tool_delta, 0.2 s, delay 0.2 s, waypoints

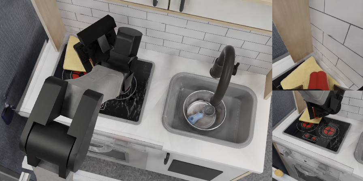R -119 840 459, -56 44 70, 79 2 62, 65. Camera 937, 0 93 38, 100 0 0

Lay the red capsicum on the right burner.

R496500499499498502501
